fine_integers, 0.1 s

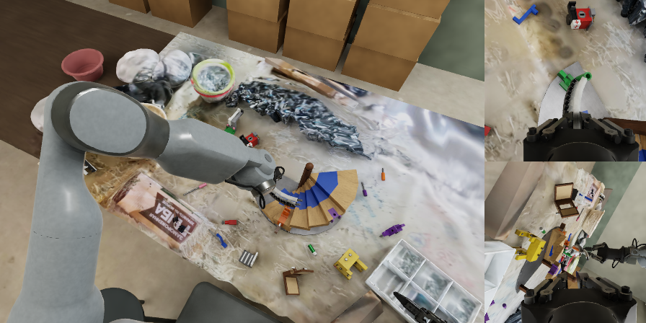R 389 -345 168, 39 89 -24, -38 39 84, 17. L 563 72 128, 43 0 -90, 73 -58 35, 12. Camera 135 -39 949, 47 23 -85, 44 -90 0
38927,-34489,16788,-1215,21102,14705,1651,56278,7162,12757,25613,13153,5793,1174

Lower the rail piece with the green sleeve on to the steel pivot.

38919,-34482,16788,-1217,21100,14707,1686,56016,6907,12264,25605,13180,5668,0
